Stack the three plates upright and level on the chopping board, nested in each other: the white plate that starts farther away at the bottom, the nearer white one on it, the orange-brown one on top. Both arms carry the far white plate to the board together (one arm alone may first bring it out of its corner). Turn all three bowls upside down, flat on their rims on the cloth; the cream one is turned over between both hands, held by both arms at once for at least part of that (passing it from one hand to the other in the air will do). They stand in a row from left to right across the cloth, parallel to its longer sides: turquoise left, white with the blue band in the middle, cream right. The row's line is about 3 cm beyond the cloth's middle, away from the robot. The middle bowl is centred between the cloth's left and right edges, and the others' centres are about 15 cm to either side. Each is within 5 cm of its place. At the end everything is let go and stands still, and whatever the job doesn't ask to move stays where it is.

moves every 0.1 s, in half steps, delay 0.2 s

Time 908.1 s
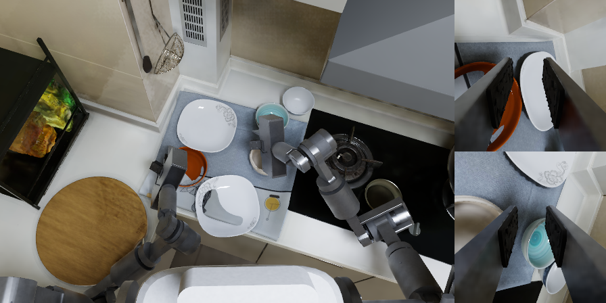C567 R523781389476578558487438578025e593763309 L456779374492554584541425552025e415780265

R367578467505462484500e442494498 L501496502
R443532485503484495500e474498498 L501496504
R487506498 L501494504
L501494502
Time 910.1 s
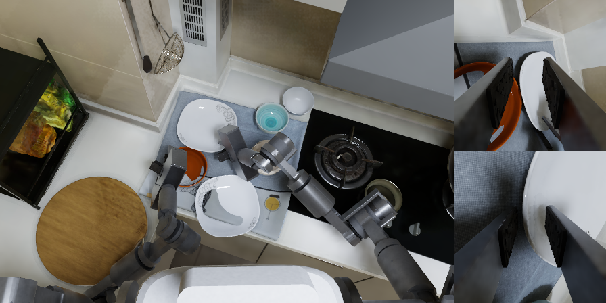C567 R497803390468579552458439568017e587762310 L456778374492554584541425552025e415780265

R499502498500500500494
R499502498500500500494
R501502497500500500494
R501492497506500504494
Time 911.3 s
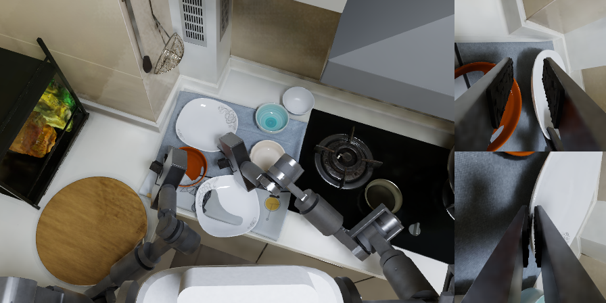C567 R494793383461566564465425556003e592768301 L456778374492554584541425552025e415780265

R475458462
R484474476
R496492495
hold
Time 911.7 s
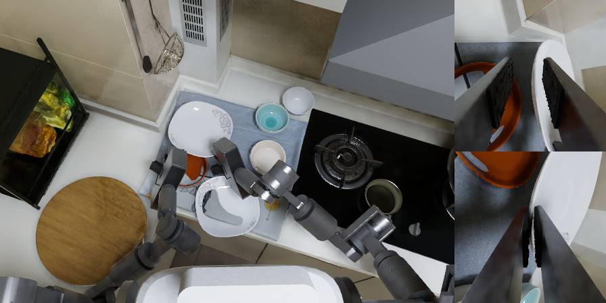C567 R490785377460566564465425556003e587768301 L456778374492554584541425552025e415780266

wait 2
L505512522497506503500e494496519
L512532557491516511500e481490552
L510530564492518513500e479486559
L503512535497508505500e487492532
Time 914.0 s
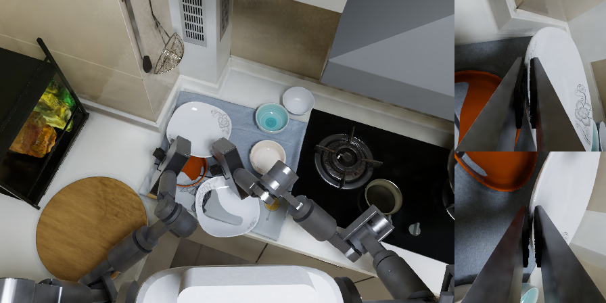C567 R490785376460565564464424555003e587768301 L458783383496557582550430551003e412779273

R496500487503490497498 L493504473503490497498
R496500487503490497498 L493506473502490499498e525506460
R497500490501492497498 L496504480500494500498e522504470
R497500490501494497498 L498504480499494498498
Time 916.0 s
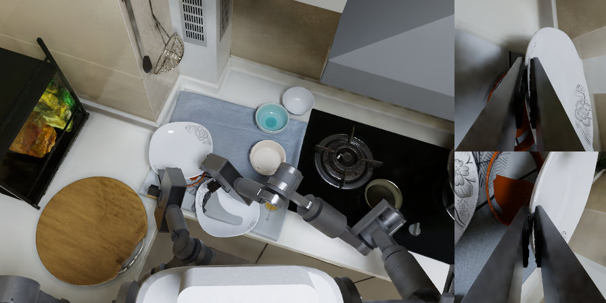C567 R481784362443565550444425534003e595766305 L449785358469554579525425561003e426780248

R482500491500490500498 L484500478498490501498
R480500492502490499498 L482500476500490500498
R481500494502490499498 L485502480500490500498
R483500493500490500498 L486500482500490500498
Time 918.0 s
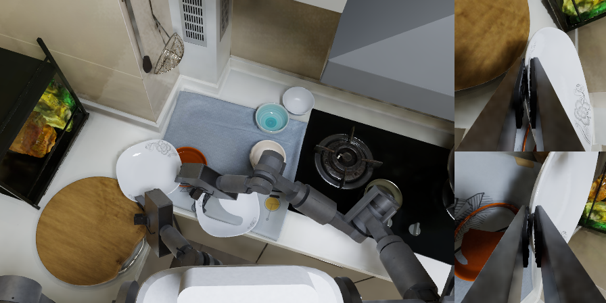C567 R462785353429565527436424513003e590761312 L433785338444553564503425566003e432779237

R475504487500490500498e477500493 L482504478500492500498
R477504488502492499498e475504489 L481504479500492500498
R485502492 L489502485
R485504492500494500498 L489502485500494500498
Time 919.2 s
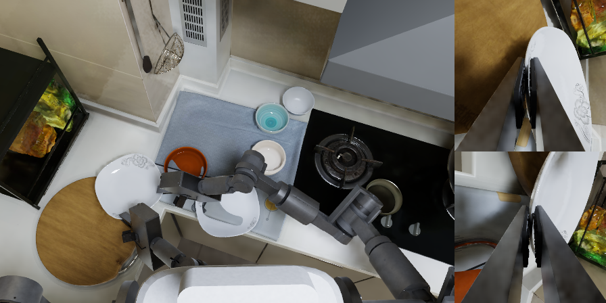C567 R448788345426565515434425502003e579759311 L423788325435553554492425565003e429779230

R479506488500494500498 L483506480500494500498
R476508485500494500498 L482506478500494500498
R476506485500494500498 L481506479500494500498
R478506484500494500498 L481506479498494501498
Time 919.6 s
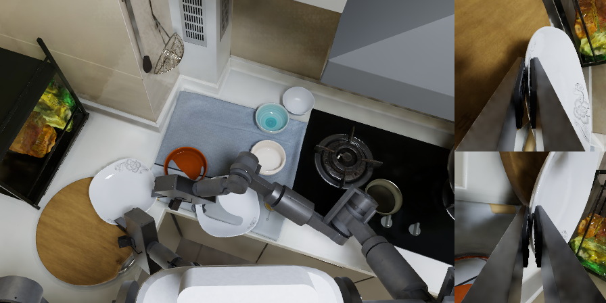C567 R443789342425565512434425499003e575759310 L419790321432553551489425565003e427778227

R478506484500494500498e479502486 L482506478498494501498
R476506485500494500498e476502485 L481506479500494500498
R481504487 L484506484
R481506487502496499498 L484506484500496500498
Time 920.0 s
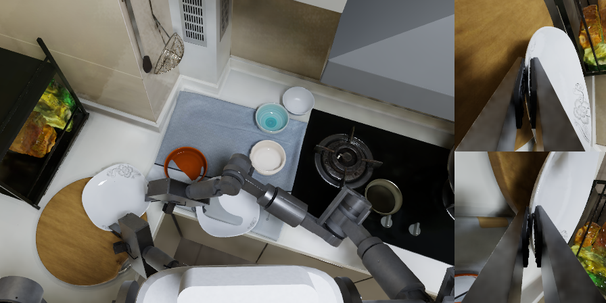C567 R439790339425565509434425496003e572758309 L415791317430554548487425565003e426778225

R479506486502494499498 L483506480
R478506484 L481506479500496500498
R478506484500496500498 L481506479498496501498
R478506484500494500498 L481504481498496501498
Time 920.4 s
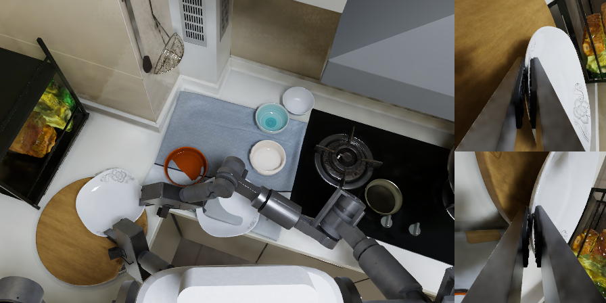C567 R435791336424565507434425494003e568758308 L412792313429554546485425564003e423778222

R478506484 L481506479500496500498
R478506484500496500498e477502482 L481506479501496502498
R481506485500494500498e477502482 L483506480
R489516491 L491514490
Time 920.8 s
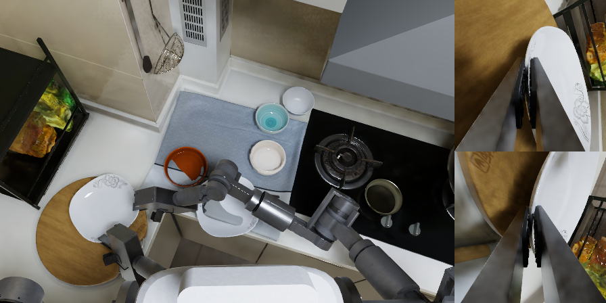C567 R430792333424565504435425492003e564757306 L408793309428554544483425563003e421778218

R497524497 L497522497
R500520500 L499520498e507496489
R500510500500500500518 L500510500498498501518e510496491
R500502500500500500518 L499502498498498501518
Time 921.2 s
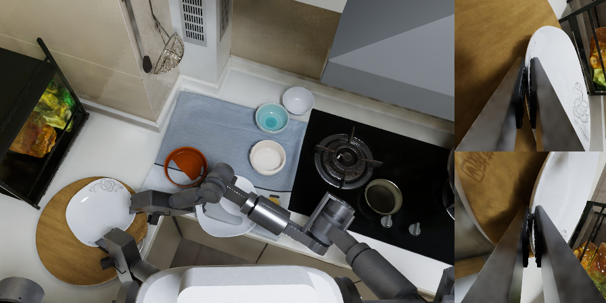C567 R428796331424565503435425491003e561758303 L406797307427553544482424563003e419777216

R500500500502500499509 L499500498500500500509
hold
hold
hold
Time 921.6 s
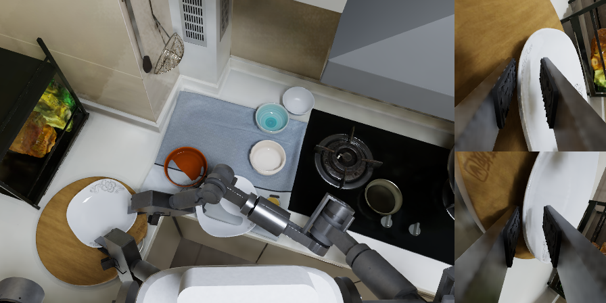C567 R428796332424565504435425491020e561758303 L406797307427553543481424562020e419777215

R510492499 L503492491
R520484498 L505484482
R527478500 L508478474
R534474502 L509472470
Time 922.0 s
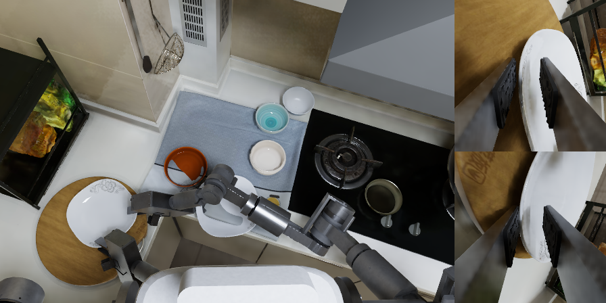C567 R429794331424565503435425491020e563758304 L406795305427553543482424563020e420776214

R527474500500500500505 L507472475498500501505
R517476501500500500505 L505476484498500501505e521488481
R506488500 L502486493e514492485
L501498497
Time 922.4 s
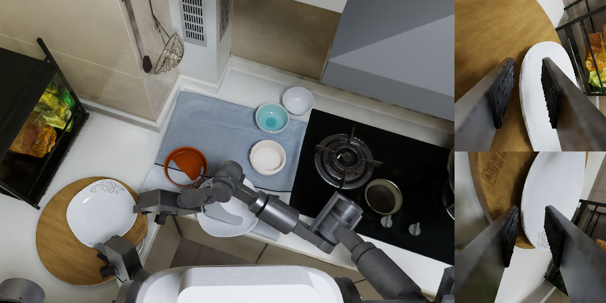C567 R434789330424565503435424491024e566759305 L408790301427553543482424563024e421775211

hold
hold
R503498495498500501500e504506494
R511490482492502507500e512520477
R524480469482508514500e524540452
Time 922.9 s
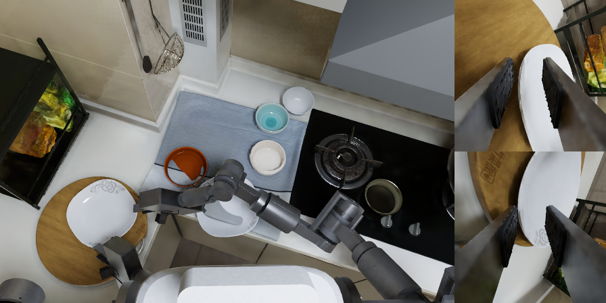C567 R435788330424565503435424491024e568761303 L408789300427553542482424563025e423774209

R540476462474512517500e533554426
R561472461471516520500e540562403
R584474468469522521500e550564381
R610484477470528518500e557558364
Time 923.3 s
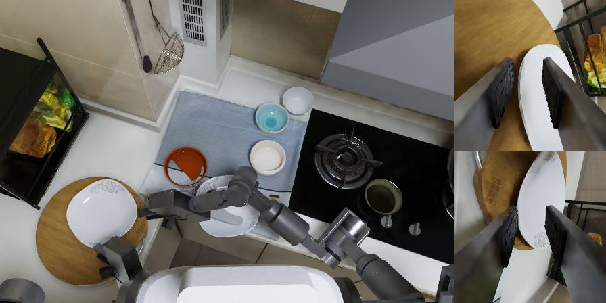C567 R443781323416554499446416509024e574769289 L408789300427553542482424563025e423774209

R634498484471532516500e561548350
R653512484474534511500e563534343
R667526475476534504500e566520340
R670534468480532496500e563504345
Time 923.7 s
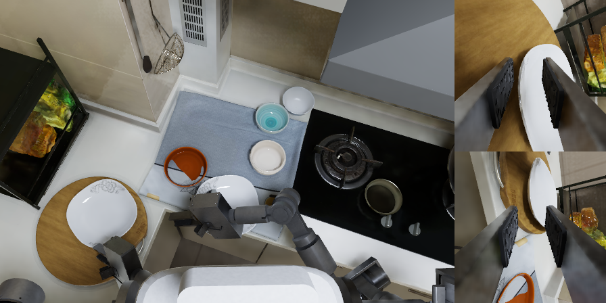C567 R470779320411544509462416538024e586779260 L408789300427553542482424563025e423774209

R665538459482530491500e559490357
R649534454486526488500e555482373
R626528453489520487500e546478395
R593520462492514490500e533478422
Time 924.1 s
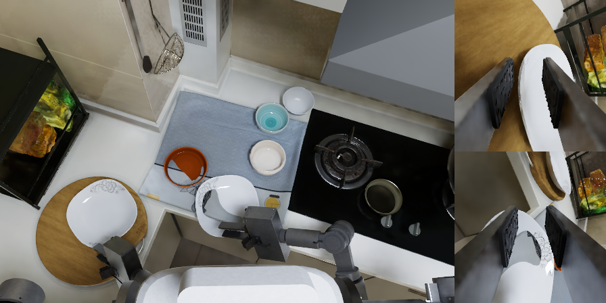C567 R504786313417551522469423556024e597780232 L408789300427553542482424563025e423774209

R552514479496508493500e520486458
R520506489e507494483
R503500497
hold
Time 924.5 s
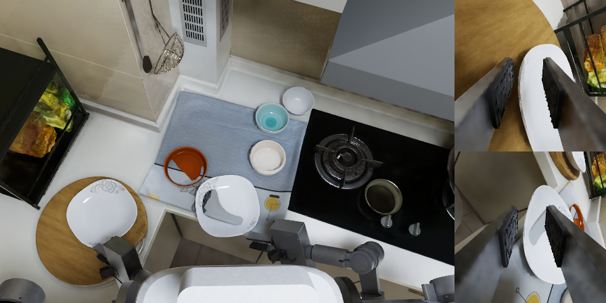C567 R517789308421556526468427561024e603777220 L408789300427553542482424563025e423774209

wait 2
R497510505
R494520513
R494524515498502501500
R494524513
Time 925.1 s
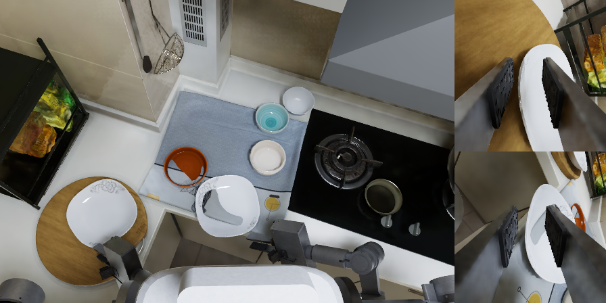C567 R518791309422556527468427561024e603777220 L408789300427553542482424563025e423774209

R492524513
R492524513
R493522511
R492518513
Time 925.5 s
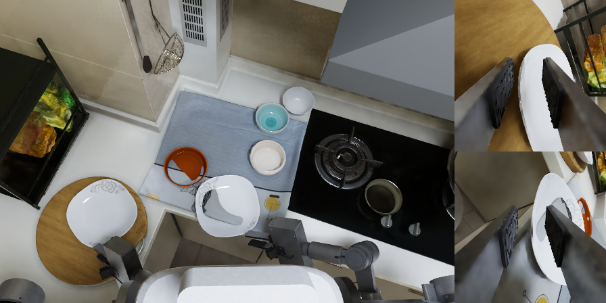C567 R517797312422557527469428562024e602777221 L408789300427553542482424563025e423774209

R491518518e485502505
R493516517e485502505
R491514518
R490516520
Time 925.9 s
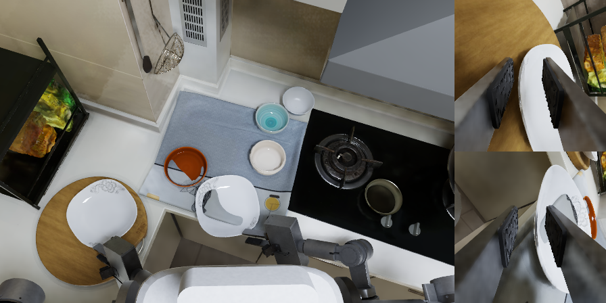C567 R515800314422557526469428562024e600777222 L408789300427553542482424563025e423774209

R490514520
R493506511500502500475
R499500503500502500475
R500500500500500500494
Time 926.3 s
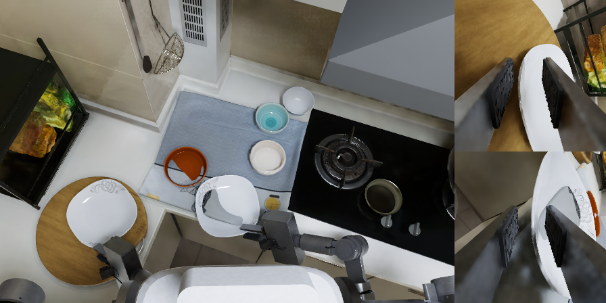C567 R513803319422557527469428562006e598778225 L408789300427553542482424563025e423774209

hold
hold
hold
R499488498501500502497
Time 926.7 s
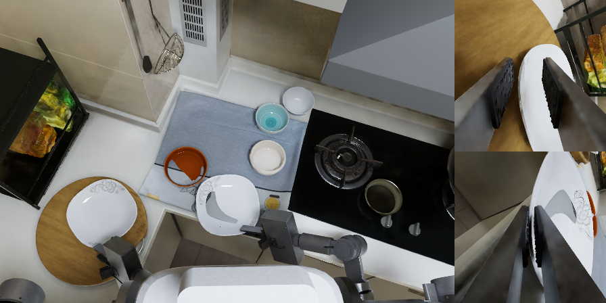C567 R513802319422556528469427561003e598778225 L408789300427553542482424563025e423774209

R500476500503500503497
R501464497507500502497
R501452497509500503497
R472450497
R442448498
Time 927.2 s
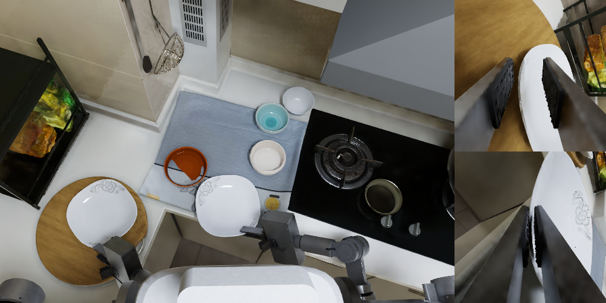C567 R513797317421554529470425560003e596778224 L408789300427553542482424563025e423774209

R445456499
R456464500
R477482499
R494494500
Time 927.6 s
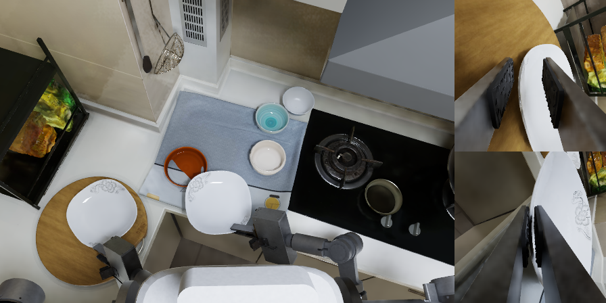C567 R503788317421554530471425560003e590778226 L408789300427553542482424563025e423774209

hold
hold
hold
L450528445478500516500e464492466
L359562338438500543500e401470404
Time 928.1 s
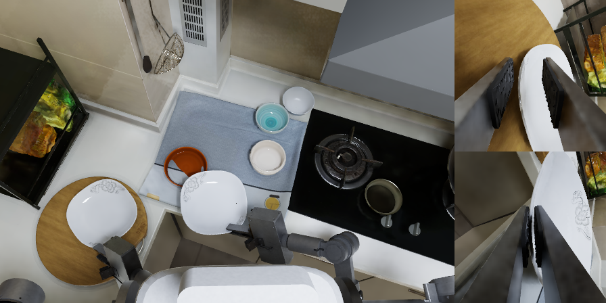C567 R502787317421554529471425559003e588778227 L408789300427553542482424563025e419773206

L340552317431498548500e388458394
L419518404466498524500e443476449
L484502482493500504500
hold
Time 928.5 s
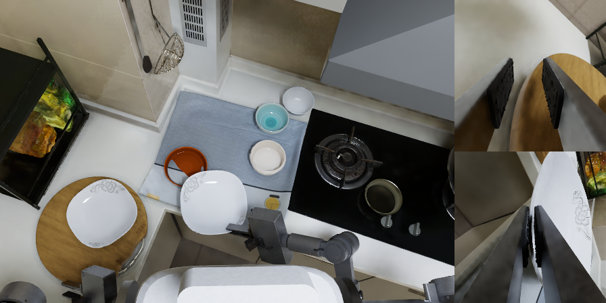C567 R502787317421554529471425559003e588778227 L384797273414545523497449586025e408769194

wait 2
R484494503501498502497e495502512
R442482510499492509497e483508539
R390466517499486515497e470510575
R347454514497480518497e459508606
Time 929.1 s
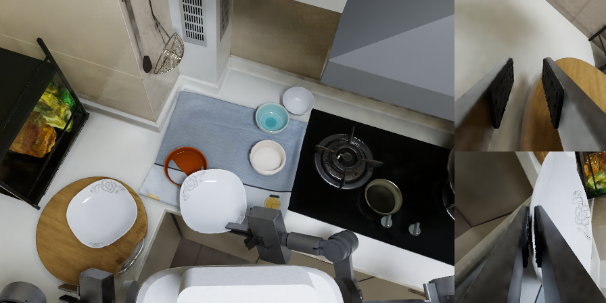C567 R497786318419552527471424559003e586778233 L384797273414545523497450586025e407768193

R320448502499474515497e450502632
R308450491501470510497e444490651
R315470480501468502497e442474658
R335490478504472492497e442458658
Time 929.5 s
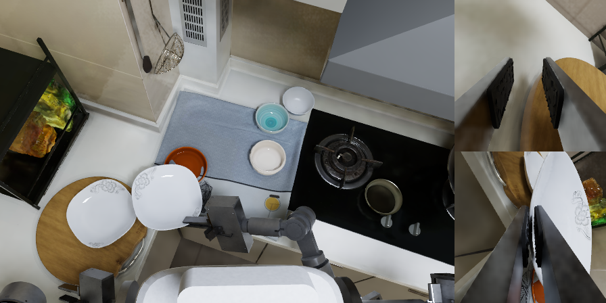C567 R460776318410543511470422555003e577778257 L384797273414545523497450586025e407768193

R365512485508476487497e446446646
R397534500509482482497e453440629
R429540515510490480497e461440605
R458540520512496484497e472452574
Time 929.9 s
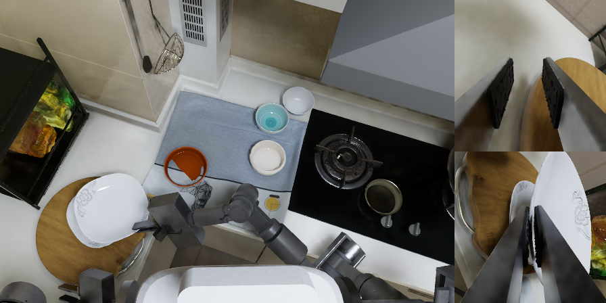C567 R433779314413549497455424547003e567770283 L384797273414545523497450586025e407768193

R476520518508498491497e483468544
R492508509e493486517
hold
hold
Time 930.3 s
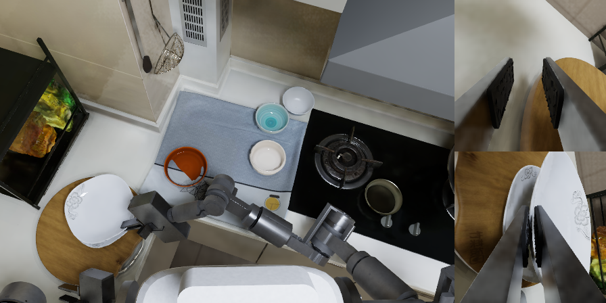C567 R425786317419558497446426541003e562762297 L384797273414545523497450586025e407768193

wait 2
R498512501
R498524501
R500528500
R500526500502500499497
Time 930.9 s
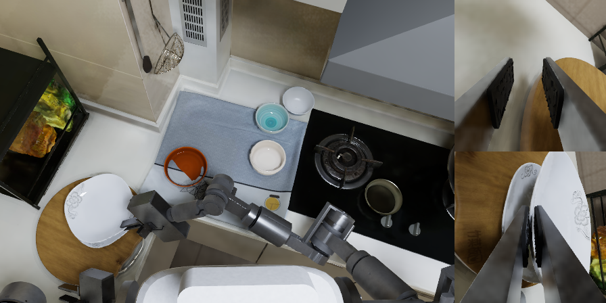C567 R425787318419558497446426540003e562762297 L384797273414545523497450586025e407768193

R500520500
R498514501
R498514501
R500508500500500500514
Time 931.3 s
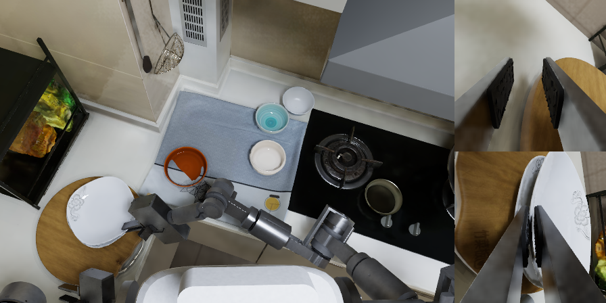C567 R424792317419558497446426540003e562763296 L384797273414545523497450586025e407768193

R500500500500500500511
R500498500500500500505
R500502500
hold
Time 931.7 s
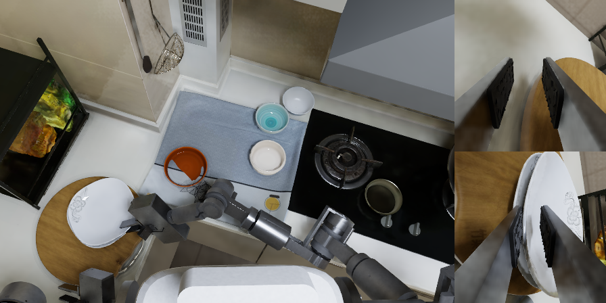C567 R424792318418558498446426540014e562763296 L384797273414545523497450586025e407768193

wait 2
R508492493
R515484487
R522476482
R525474479
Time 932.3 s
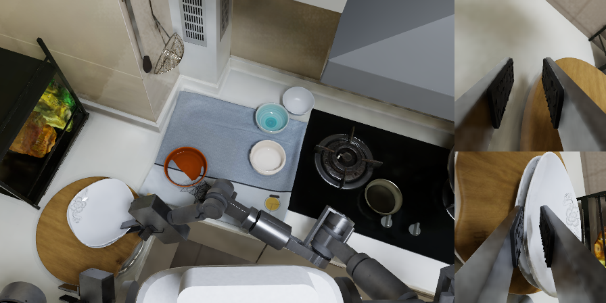C567 R425791316419558497446426539014e563763296 L384797273414545523497450586025e407768193

R518474486502500499514
R512476492500500500514
R505486496
hold
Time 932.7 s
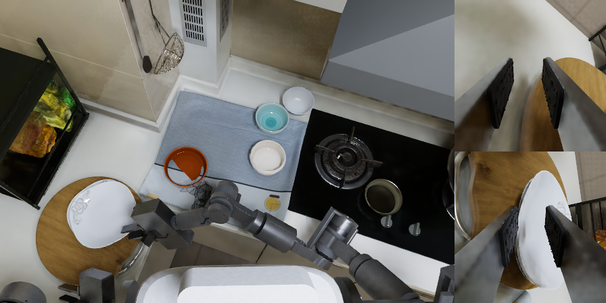C567 R428785312418557497446425539026e565765295 L384797273414545523497450586025e407768193

hold
hold
R504502507500504500500e502500499
R512502532496512499500e506502500
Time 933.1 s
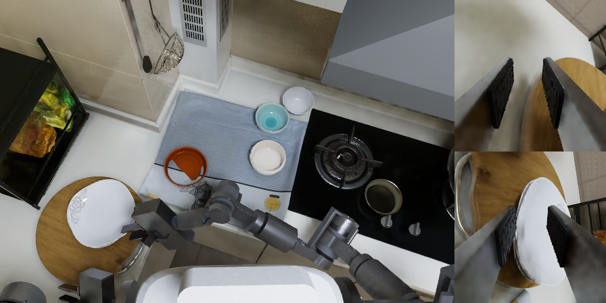C567 R428784312418557497446425539028e565765295 L384797273414545523497450586025e407768193

R527502563491522497500e509502501
R541500594486532496500e512502505
R559502617482542495500e518504505
R577504635478552497500e523504505
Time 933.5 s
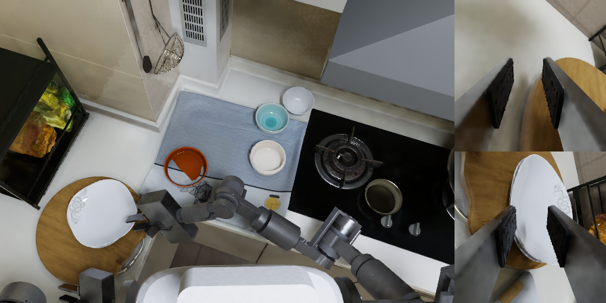C567 R433784324419559506452429552028e568765296 L384797273414545523497450586025e407768193

R597506651476560497500e527506504
R618510662474564498500e527506506
R637510662473568500500e530504507
R651510655475572502500e532506507
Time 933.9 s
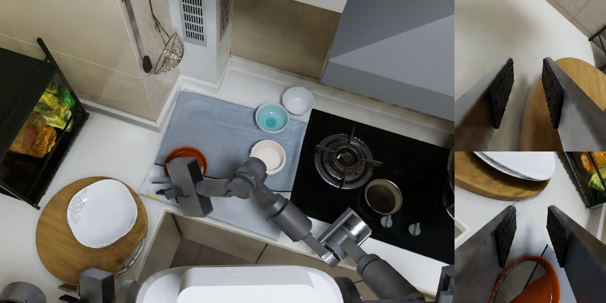C567 R450784352426563525476441577028e572766297 L384797273414545523497450586025e407768193

R668512647476574504500e533506504
R674512633477572506500e533504504
R676512615479570507500e531504505
R665510594483564507500e528504503
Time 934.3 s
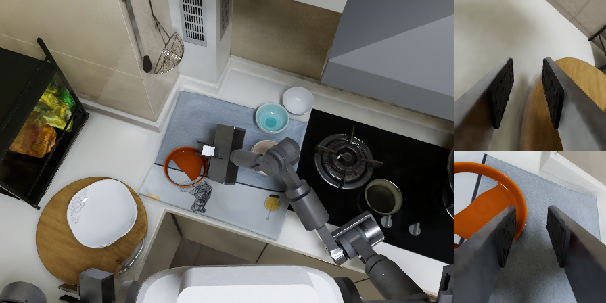C567 R488787388447569549530461587028e579767298 L384797273414545523497450586025e407768193

R647510572486556509500e526504502
R629508555490546508500e521502501
R596506538493534504500e515502501
R557502519496520501500e509500503
